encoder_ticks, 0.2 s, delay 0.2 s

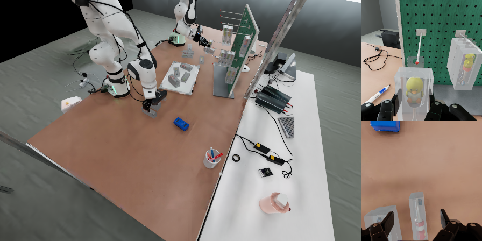R joints 5 -3 -18 -156 -1 153 -5, 389 -621 102, 0 0 -100, -12 -99 0, 77. L joints 7 11 -62 -143 96 108 -145, 457 250 220, 87 31 -38, 34 -94 1, 46. Camera 851 -1152 876, -24 55 -80, 88 47 6
2102,2018,1842,274,2037,3787,1991,77,2125,2175,1343,425,3138,3282,398,46

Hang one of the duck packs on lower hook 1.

2102,2018,1842,274,2037,3787,1991,76,2119,2208,1363,438,3159,3269,392,6
